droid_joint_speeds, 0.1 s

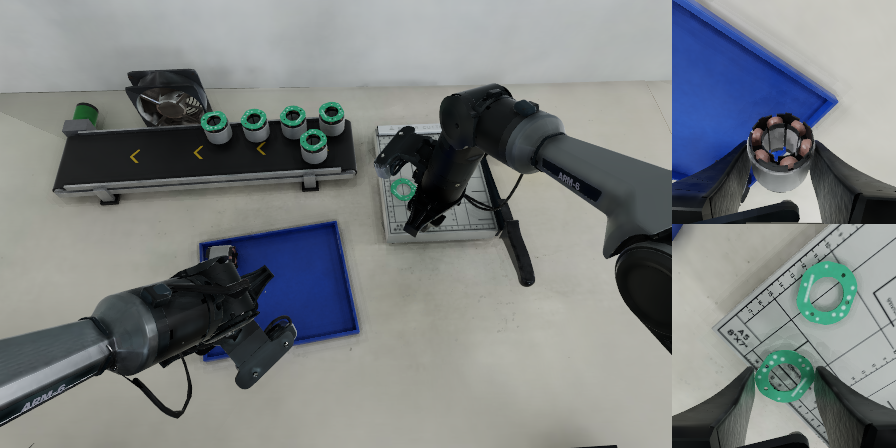R joints 20 122 -89 3 60 -33, 393 -146 28, 0 3 -100, 78 -62 -2, 43. L joints -44 100 -47 25 46 77, 239 167 22, 18 25 -95, -67 74 7, 43. Camera 89 9 589, 46 -2 -89, -4 -100 0

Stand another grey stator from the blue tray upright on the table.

[0.00, 0.01, -0.01, 0.00, 0.00, 0.01, 0.64, 0.24, -0.10, -0.08, -0.43, 0.07, 0.57, 0.63]
